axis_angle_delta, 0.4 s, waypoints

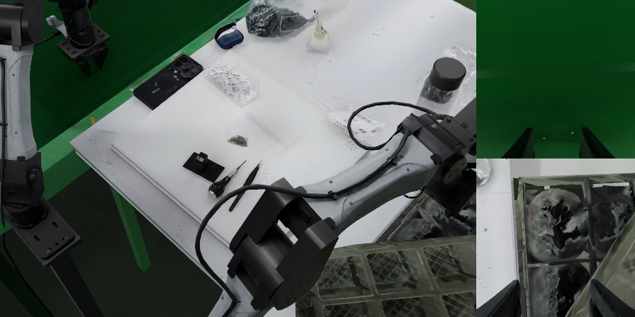R 508 -303 162, 48 -8 -87, -2 -100 8, 50. L 317 492 -22, -1 -1 -100, 100 0 -1, 32. Camera -75 -420 960, 39 41 -82, 72 -69 0

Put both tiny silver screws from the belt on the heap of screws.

right position: -0.1 0.0 -0.1; rotation: -0.37 0.43 0.82 0.2; gripper: 5.0
left position: 0.0 -0.1 -0.2; rotation: -0.51 -0.04 -0.86 0.3; gripper: 2.5
